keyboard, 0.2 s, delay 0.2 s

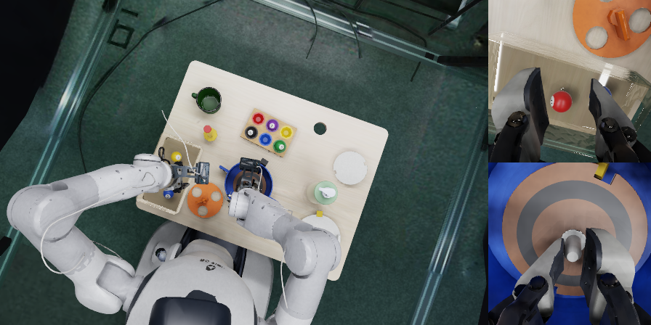R 21 1497 37, 6 95 30, 98 0 -18, 13. L -187 1366 58, 34 94 -1, -4 0 -100, 34. Camera 1535, 0 100 8, 100 0 0

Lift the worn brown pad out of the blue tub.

R> r24 w1 x13
